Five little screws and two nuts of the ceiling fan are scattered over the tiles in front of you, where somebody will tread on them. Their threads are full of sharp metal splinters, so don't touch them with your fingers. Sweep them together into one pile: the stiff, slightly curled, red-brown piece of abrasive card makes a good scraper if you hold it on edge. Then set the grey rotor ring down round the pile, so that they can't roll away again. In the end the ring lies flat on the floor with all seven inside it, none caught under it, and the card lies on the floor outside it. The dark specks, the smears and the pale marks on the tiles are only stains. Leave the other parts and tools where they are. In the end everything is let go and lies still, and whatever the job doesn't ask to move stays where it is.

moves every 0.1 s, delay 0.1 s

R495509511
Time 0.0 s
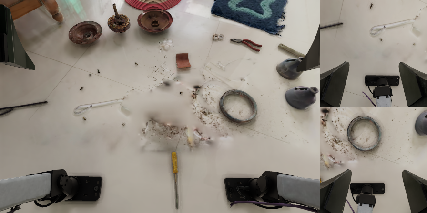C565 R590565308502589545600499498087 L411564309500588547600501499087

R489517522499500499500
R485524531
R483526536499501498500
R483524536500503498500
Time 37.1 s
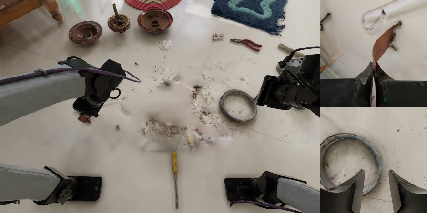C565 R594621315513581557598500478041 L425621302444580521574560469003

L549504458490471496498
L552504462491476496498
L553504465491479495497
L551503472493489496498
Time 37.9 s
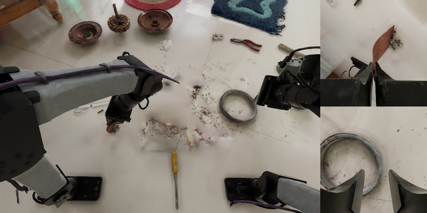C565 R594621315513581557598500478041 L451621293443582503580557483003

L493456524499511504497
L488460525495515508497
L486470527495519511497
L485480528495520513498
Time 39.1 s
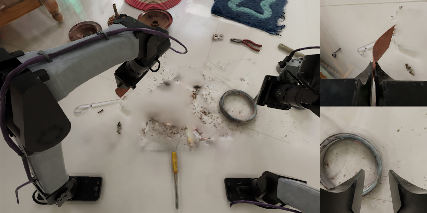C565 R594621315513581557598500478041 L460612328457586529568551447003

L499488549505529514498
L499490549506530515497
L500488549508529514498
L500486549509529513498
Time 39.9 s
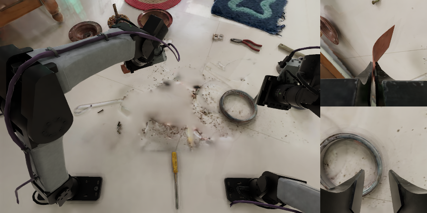C565 R594621315513581557598500478041 L463614355472578557525563426003

L507474534512521503498
L506478524510515502498
L506483515508510501498
L503488509506507501498
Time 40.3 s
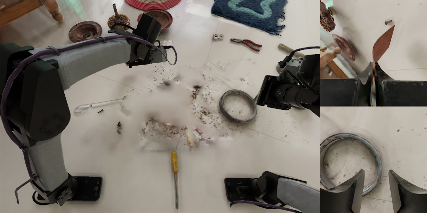C565 R594621315513581557598500478041 L465616364483574565509567426003

L501491506504504501498
L499492505504503501498
L498493504503502501498
L497497502502502501498
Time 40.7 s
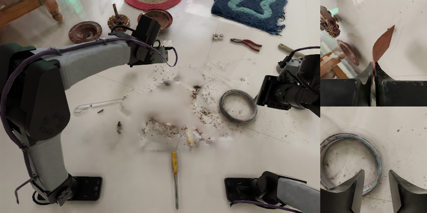C565 R594621315513581557598500478041 L467616366487573567506569427003

L497499502
L497501502
L497499501
L497499500
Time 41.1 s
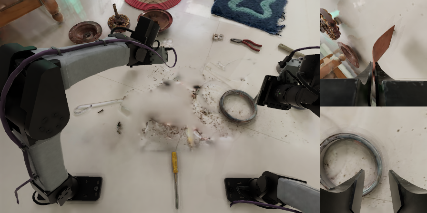C565 R594621315513581557598500478041 L467617367489572568505569428003

L497499499
L496499499500500503498
L496499499500500503498
L496499499500500503498
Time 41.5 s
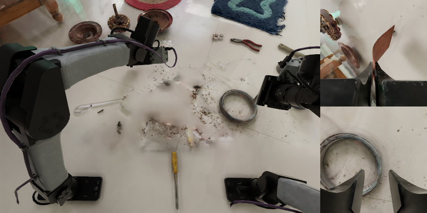C565 R594621315513581557598500478041 L467617367489572569505569428003

L496499499
L496499499
L496499498
L496499498
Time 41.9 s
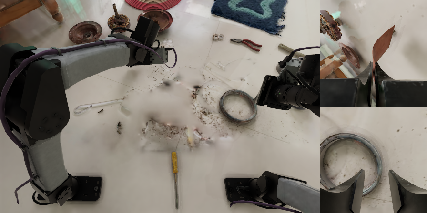C565 R594621315513581557598500478041 L467617367489572569504569428003

L496499498
L496498499
L496498499
L497497499
L497497499
L500494502502507501498
L504490505503515500498
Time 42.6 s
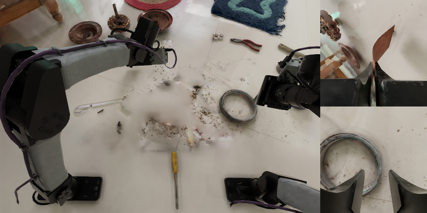C565 R594621315513581557598500478041 L467618367489572568503569428003

L507488508504523499498
L511478513507527497498
L514476514507530496498
L517475516508532496498
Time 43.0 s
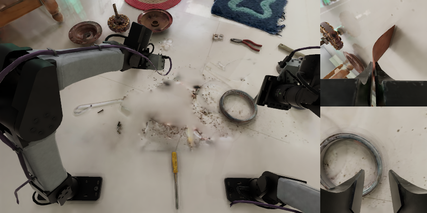C565 R594621315513581557598500478041 L465621368499573569488568428003

L520475515508533495498
L521475514507533495498
L522481513506534495498
L523487512506534496498
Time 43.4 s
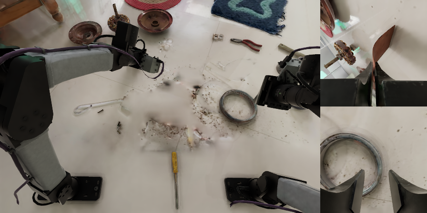C565 R594621315513581557598500478041 L466621373519572567470569435003

L521496509505530496498
L520506506503526497498
L517520502502518497498
L514533499500512498498
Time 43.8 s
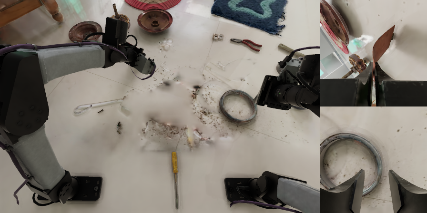C565 R594621315513581557598500478041 L469620376537568563457573447003

L501528485497508500498
L489518472494506502498
L482516463490504504498
L474515456486502506498
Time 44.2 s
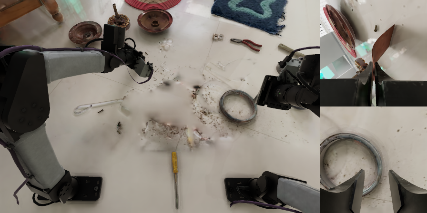C565 R594621315513581557598500478041 L470621377542563565455577455003

L469516454485501507498
L465516451484501508498
L463516449484498509498
L463516448483497509498
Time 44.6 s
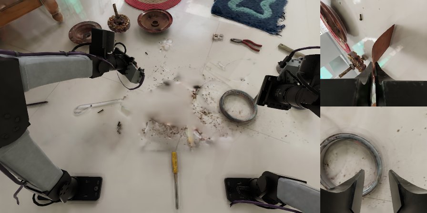C565 R594621315513581557598500478041 L460621368539568563451573451003

L463516448483495509498
L463516447483493509497
L461516445483492509498
L461516444482491508498
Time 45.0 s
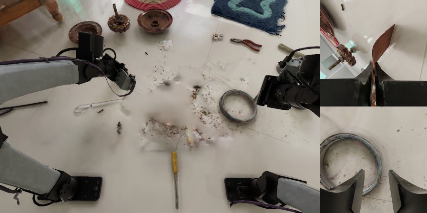C565 R594621315513581557598500478041 L451621358533573559450567445003

L461516443482487507498
L462516441482482507498
L465516439484477505498
L467515437485473503498
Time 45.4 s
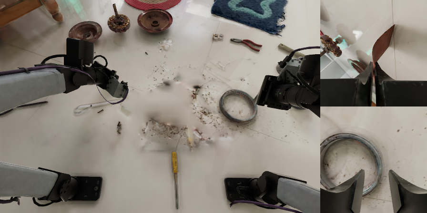C565 R594621315513581557598500478041 L441621347523578558453561436003

L471515439486470502498
L474514442488468502498
L479514446489467501498
L480514447489466501498
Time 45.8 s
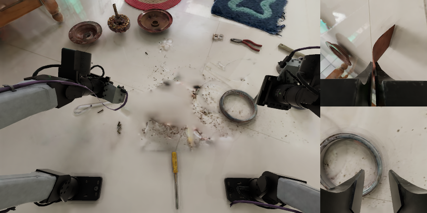C565 R594621315513581557598500478041 L434621335508580559471559424003

L482513449490465500498
L483512449490465500498
L486511449490465501498
L488511450490465501498
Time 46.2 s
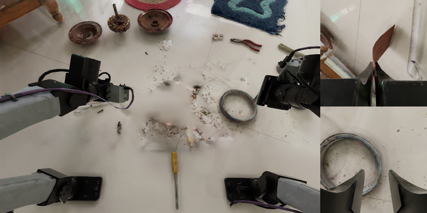C565 R594621315513581557598500478041 L432621328493580560495560420003

L490512449489465502498
L491512449488465502498
L494512448488465502498
L495511447488465502498
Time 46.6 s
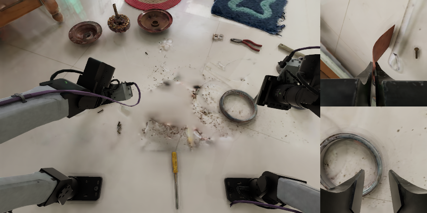C565 R594621315513581557598500478041 L432621321476580555520560422003

L499511444488465502498
L502510442488465502498
L506510440488465501498
L508509439488465500498
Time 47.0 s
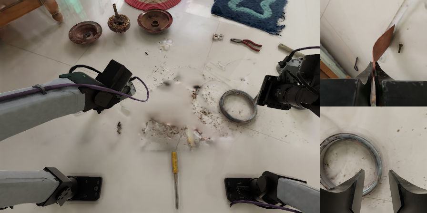C565 R594621315513581557598500478041 L435621314461579547542560432003

L514509438487465499498
L521510437486465498498
L529509437487469497498
L534509437488472496498
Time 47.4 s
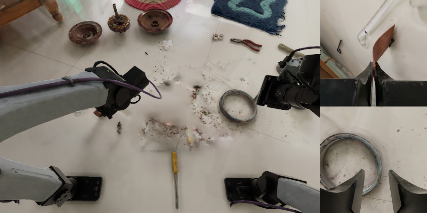C565 R594621315513581557598500478041 L441621306449579535557561445003

L531508443489477496498
L525508453489481495498
L519508461490484495498
L509486472492487494498
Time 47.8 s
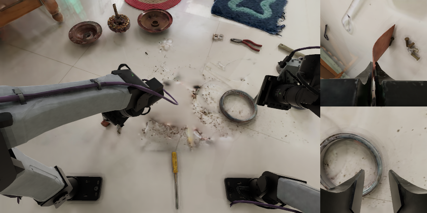C565 R594621315513581557598500478041 L448621297445579526563560451003

L502466480494490493498
L502461485495493493498
L499458489497496496498
L494468489497497499498
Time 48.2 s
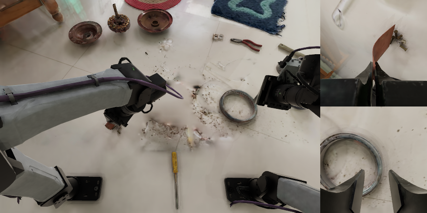C565 R594621315513581557598500478041 L452619295450584521571553454003

L491480488496497502498
L490487487496498503498
L490490488497498503498
L490490488497498503498
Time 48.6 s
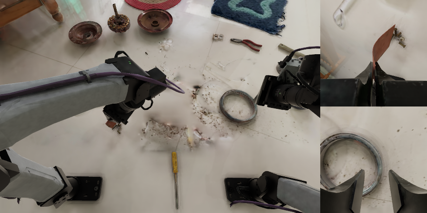C565 R594621315513581557598500478041 L454616295454586521574551455003

L490490488497498503498
L490490488497498503498
L490490488497498503498
L490490488497498503498
L490490488497498504498
L490490489497499504498
L492491491497500503498
L493493492497500503498
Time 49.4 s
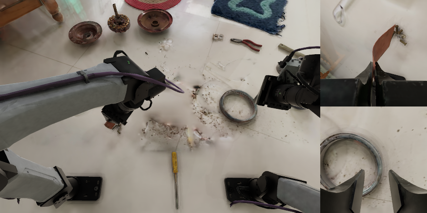C565 R594621315513581557598500478041 L453615294453586520574551456003

L494493493497500503498
L494494493497500503498
L494494493498500503498
L494494494498500503498
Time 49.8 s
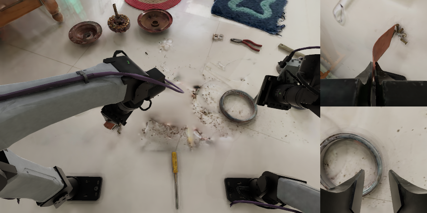C565 R594621315513581557598500478041 L453614294452586520574551456003

L494494494498500503498
L494494494498500503498
L494494494498500503498
L494494494497500503498
L494494494497501503498
L494494494497501503498
L494494494498501503498
L494494494498501503498
L499492508499504503498
L504490523501507503498
L509488535502509502498
L511490546502513503498
L509494549501515506498
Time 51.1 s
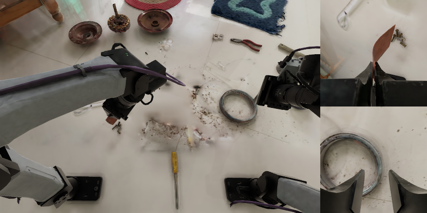C565 R594621315513581557598500478041 L455612299455587522574550455003

L509496552501517506498
L511497555502519505498
L512497557503519505498
L513497557503520505498
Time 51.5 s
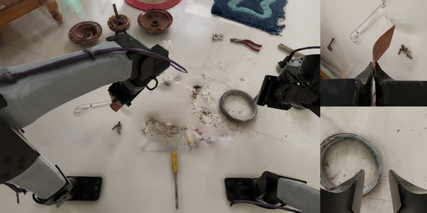C565 R594621315513581557598500478041 L457611310457586526568551446003

L514498558504520505498
L514499558505520505498
L514499559505520505498
L516498560507520506498
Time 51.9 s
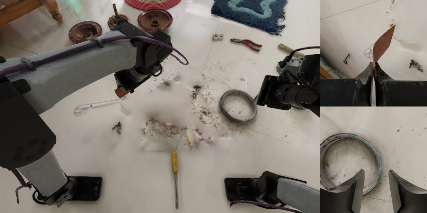C565 R594621315513581557598500478041 L461610325461585535556552435003

L517498561509520507498
L518497560511521507498
L518497561512521507498
L518496563514520507498
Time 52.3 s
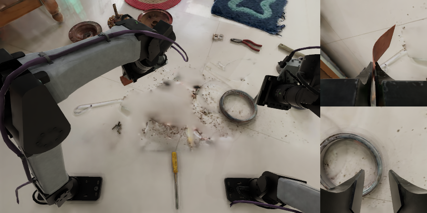C565 R594621315513581557598500478041 L465611339466582545541556428003

L519494565515520506498
L522496564515521504498
L524496564514522502498
L525496565515522501498
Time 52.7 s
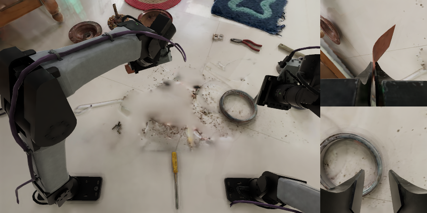C565 R594621315513581557598500478041 L468611353473577558525563427003

L527497565515523501498
L527495565515523500498
L528492565516523499498
L527490565515523499498
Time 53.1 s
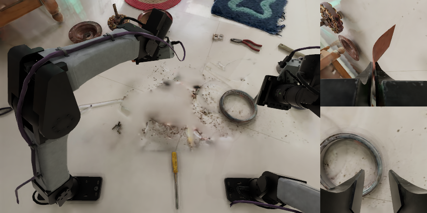C565 R594621315513581557598500478041 L472611367484571568509570429003

L527488567514523498498
L527491566512523498498
L526496561509522499498
L524500553507521500498
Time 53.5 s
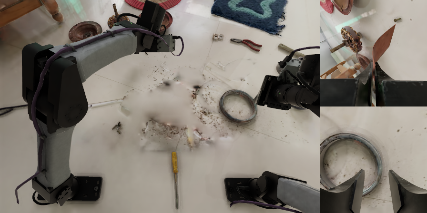C565 R594621315513581557598500478041 L476610383497567574497574433003

L522502543506518500498
L516508528504514501498
L512511518503510501498
L510512513503507501498
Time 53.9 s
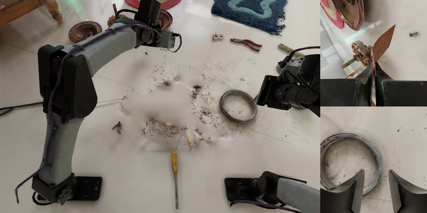C565 R594621315513581557598500478041 L478612392506566575487575435003

L508514512503505501498
L506516512502504501498
L505519512502503500498
L505520512502503500498
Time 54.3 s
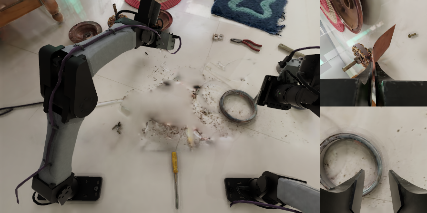C565 R594621315513581557598500478041 L478613392508567574484574435003

L504520511502503500498
L505518511502503500498
L505516511502502500498
L506513511503502500498
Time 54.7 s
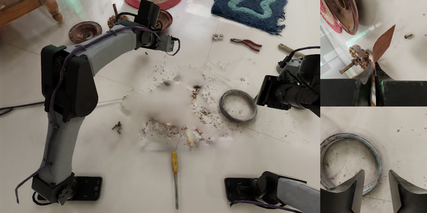C565 R594621315513581557598500478041 L478616392508568573483573434003

L506511511503502500498
L506508511504502499498
L506508511504502499498
L506508511504502499498
L506508511504502499498
L506508511504502499498
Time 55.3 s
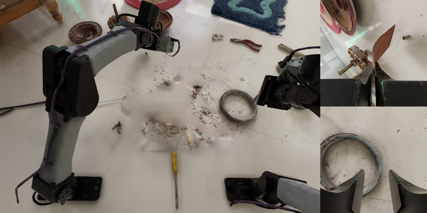C565 R594621315513581557598500478041 L478617392507569572482572433003

L506507510503502499498
L504505508503501499498
L503499506
L503493506503501499498
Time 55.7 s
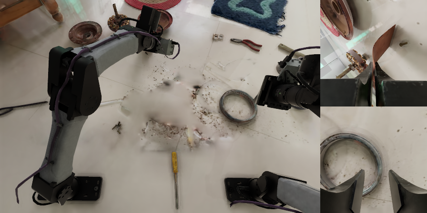C565 R594621315513581557598500478041 L478621394508568573481573434003

L502493505503500499498
L502494504
L502493504
L502493504
L502494504
L502494504
L502494504
L502494504
L502507503503500500498
L502520501503499502498
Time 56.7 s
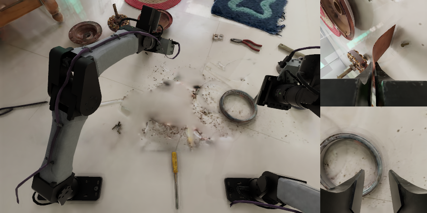C565 R594621315513581557598500478041 L479621394508568573481573435003

L498512488504499501498
L494501473503498500498
L490501457
L487501450497497501498
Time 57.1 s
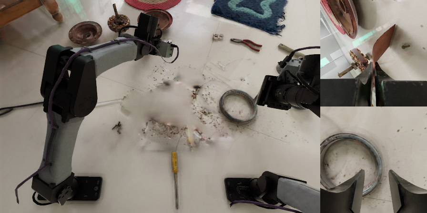C565 R594621315513581557598500478041 L477621392509561578482579441003

L488502448497496500498
L488504448494496502498
L488506448491496503498
L486507448488496504498
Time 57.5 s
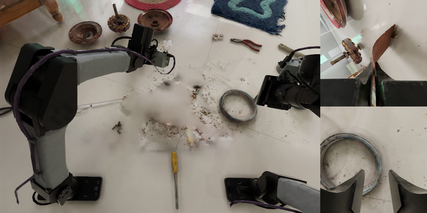C565 R594621315513581557598500478041 L473621379508562578482578440003

L484507444486496505498
L483507441485495505498
L482507438484495505498
L481507437484495506498
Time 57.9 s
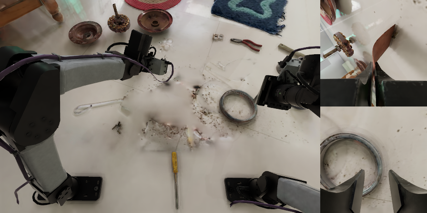C565 R594621315513581557598500478041 L470621367506567574482574435003

L480507436483495506498
L479507435483496506498
L478507435483496506498
L478508434483496506498
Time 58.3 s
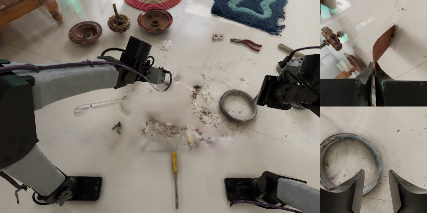C565 R594621315513581557598500478041 L467621353503573568482567428003

L479508434483496506498
L479507433485496506498
L479507432486496506498
L478507432487497505498
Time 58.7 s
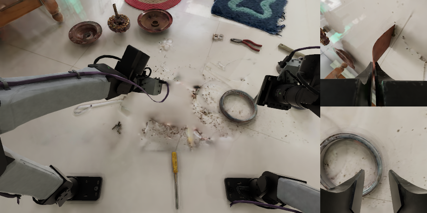C565 R594621315513581557598500478041 L463621339500578562482561423003

L478507434489497505498
L477507435491497505498
L477507435492497505498
L477507436492497504498
